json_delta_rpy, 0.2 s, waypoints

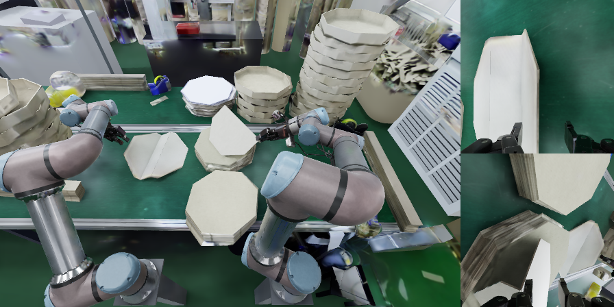R 581 -214 240, 21 73 -65, -35 67 65, 33. L 667 545 121, -6 -53 -85, 10 84 -53, 52. Camera -116 -54 970, 63 -1 -77, 0 -100 1

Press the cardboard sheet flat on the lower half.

{"right": {"position": {"x": 17.7, "y": 6.4, "z": 5.0}, "rotation": {"roll": -5.6, "pitch": 2.0, "yaw": 3.0}, "grip": 0.32}, "left": {"position": {"x": 0.1, "y": -0.1, "z": 0.1}}}
